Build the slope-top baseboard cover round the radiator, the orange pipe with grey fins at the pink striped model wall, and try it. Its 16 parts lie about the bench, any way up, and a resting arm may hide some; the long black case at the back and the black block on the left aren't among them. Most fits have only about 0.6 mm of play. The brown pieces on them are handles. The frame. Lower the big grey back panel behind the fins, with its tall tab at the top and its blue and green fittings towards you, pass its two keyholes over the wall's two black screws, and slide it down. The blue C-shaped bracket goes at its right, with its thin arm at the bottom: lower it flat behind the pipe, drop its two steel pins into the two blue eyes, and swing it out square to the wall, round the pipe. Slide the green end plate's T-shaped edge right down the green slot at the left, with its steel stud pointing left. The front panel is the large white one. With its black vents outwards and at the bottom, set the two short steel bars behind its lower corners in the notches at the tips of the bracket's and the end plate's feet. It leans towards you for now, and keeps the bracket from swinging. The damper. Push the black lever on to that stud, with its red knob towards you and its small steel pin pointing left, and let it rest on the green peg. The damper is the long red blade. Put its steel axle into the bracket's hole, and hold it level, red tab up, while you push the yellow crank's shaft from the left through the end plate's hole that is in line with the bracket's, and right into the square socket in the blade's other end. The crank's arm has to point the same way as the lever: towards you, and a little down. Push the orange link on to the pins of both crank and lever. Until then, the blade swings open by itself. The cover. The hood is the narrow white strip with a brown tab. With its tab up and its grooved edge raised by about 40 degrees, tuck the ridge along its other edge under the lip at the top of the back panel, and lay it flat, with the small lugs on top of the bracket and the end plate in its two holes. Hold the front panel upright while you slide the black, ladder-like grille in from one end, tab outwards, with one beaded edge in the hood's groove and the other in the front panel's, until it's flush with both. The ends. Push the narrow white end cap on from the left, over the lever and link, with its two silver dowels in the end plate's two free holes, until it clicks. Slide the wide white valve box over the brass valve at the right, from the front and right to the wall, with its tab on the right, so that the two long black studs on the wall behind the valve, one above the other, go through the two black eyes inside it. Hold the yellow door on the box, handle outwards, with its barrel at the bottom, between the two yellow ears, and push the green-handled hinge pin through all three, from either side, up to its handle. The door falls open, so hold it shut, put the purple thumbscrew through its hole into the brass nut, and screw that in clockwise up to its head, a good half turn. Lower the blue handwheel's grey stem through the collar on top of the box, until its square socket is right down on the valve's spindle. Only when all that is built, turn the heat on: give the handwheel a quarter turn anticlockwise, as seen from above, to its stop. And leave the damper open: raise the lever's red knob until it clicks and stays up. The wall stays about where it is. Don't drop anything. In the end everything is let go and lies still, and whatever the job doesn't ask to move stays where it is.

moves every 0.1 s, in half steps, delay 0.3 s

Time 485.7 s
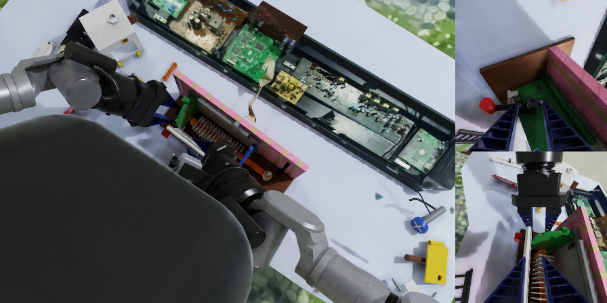C580 R479709293443555562550464578023e560638208 L469733316558581503558457569034e380640289

L495504496
L495504496
L495504496
L495504496
L495504496499500503515
L495504496499500503515
L495504496498500501512
hold
L498500504
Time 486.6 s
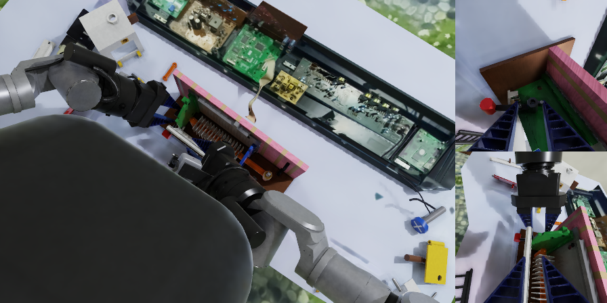C580 R479709293443555562550464578023e560638208 L469734316557582502559457569046e380640289

L498500504
L498500504
L498500504
L498500504
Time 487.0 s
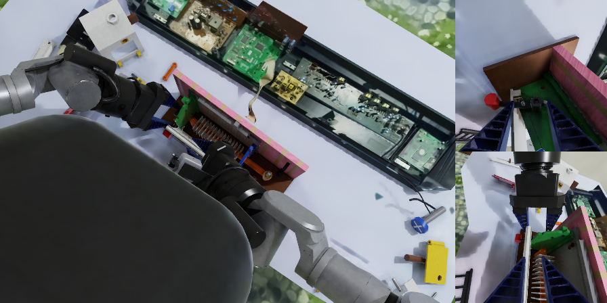C580 R479709293443555562550464578023e560638208 L469734316557582502558458569047e378638289

L498500504
L498500504
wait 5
L484478501
L468454499
L474438489499514506500
L485434477496526512500
L493434474495544522480
L495440467495558529480
L487450473499564532489
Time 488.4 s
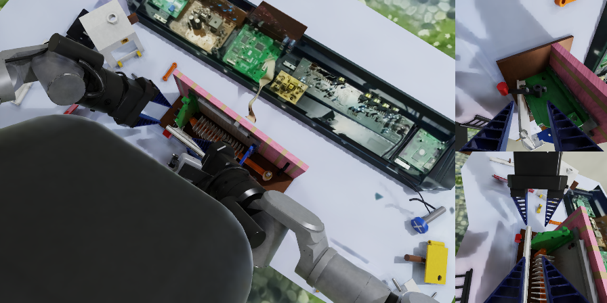C580 R479709293443555562550464578023e560638208 L462723314552585496566462565047e375632293

L472460475500564533500
L456472483506560534500
L447478489510560537500
L434490493513560539500
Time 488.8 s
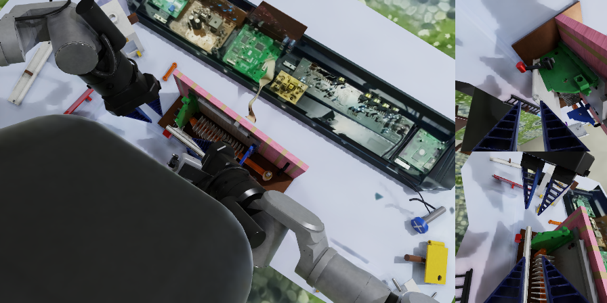C580 R479709293443555562550464578023e560638208 L457713308524594477594484529028e382625306

L431500497516558535500e537506517
L419512500521558536500e526510507
L416520502523556535500
L409532507526556536500
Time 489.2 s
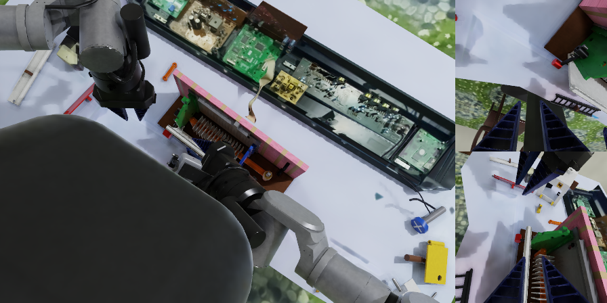C580 R479709293443555562550464578024e560638208 L443711308488598484599511487028e391624313

L405540512530554535500
L402552514532552534500
L399560518533550533500e512538478
L408574527525536527500e509532477
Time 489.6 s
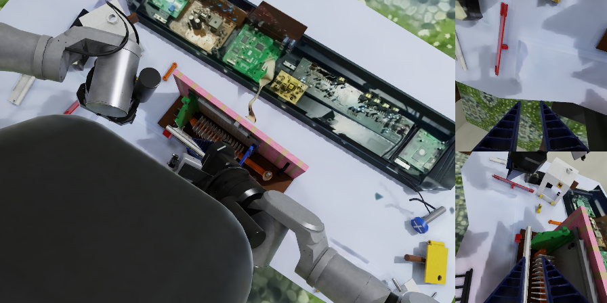C580 R479709293443555562550464578023e560638208 L424717312462591517580541457028e395628312

L417582537518524520500
L451548527511510510500
L479514501
L503502498
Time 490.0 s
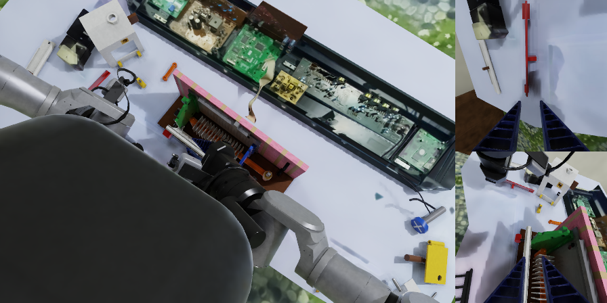C580 R479709293443555562550464578024e560638208 L407732320456577546558563449028e396634309

hold
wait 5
L494514509
L487528516
L481530519
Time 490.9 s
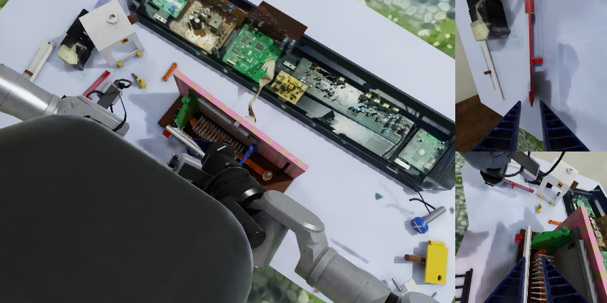C580 R479709293443555562550464578023e560638208 L404734320455576547556565449028e396636307

L484526515
L486520511
L487516509
L492510505
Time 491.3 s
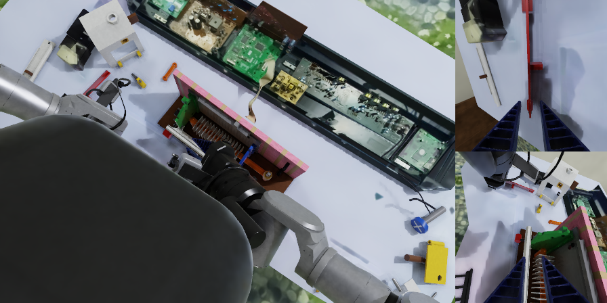C580 R479709293443555562550464578024e560638208 L402740323455576547557565449028e396637306

L495506503
L497504502499500503473
L497502499499500503473
L499500498500500500487
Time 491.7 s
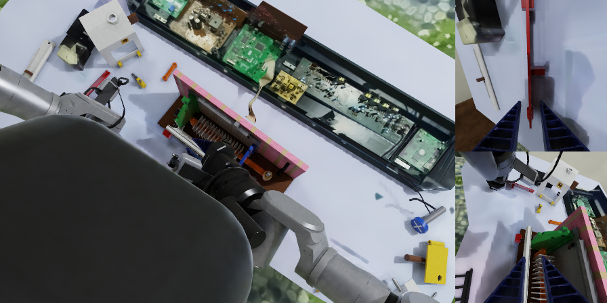C580 R479709293443555562550464578024e560638208 L401742324455576547557565449028e397637306

hold
hold
hold
hold
